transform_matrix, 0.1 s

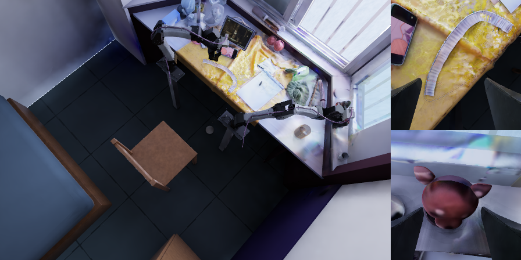R 491 -840 117, 59 -73 -34, -78 -63 0, 80. L 222 73 223, 45 -52 -73, -76 -65 0, 86. Camera -580 -503 1650, 21 20 -96, 70 -71 0
right matrix: 0.219 -0.778 0.588 0.491 -0.266 -0.628 -0.731 -0.840 0.939 0.004 -0.345 0.117; gripper: 0.080
left matrix: 0.475 -0.759 0.445 0.222 -0.549 -0.651 -0.524 0.073 0.687 0.004 -0.726 0.223; gripper: 0.086

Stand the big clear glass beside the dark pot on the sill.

right matrix: 0.178 -0.778 0.602 0.474 -0.224 -0.628 -0.746 -0.819 0.958 -0.002 -0.286 0.168; gripper: 0.081
left matrix: 0.476 -0.758 0.445 0.222 -0.549 -0.652 -0.523 0.073 0.687 0.005 -0.726 0.223; gripper: 0.087
